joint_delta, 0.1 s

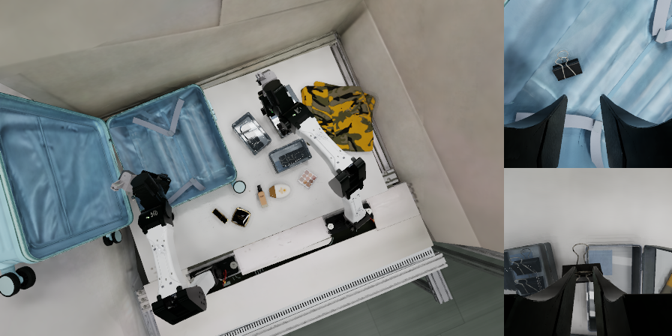R joints 17 132 122 -39 5 7, 561 -146 126, 66 11 -75, 15 -99 -2, 20. L joints 2 96 75 -30 -15 -36, 427 351 146, 60 29 -74, 63 -75 21, 39. Camera 278 28 1061, 7 -3 -100, -36 -93 0

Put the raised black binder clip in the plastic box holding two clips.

R491512526414554447485 L483554469569328459501
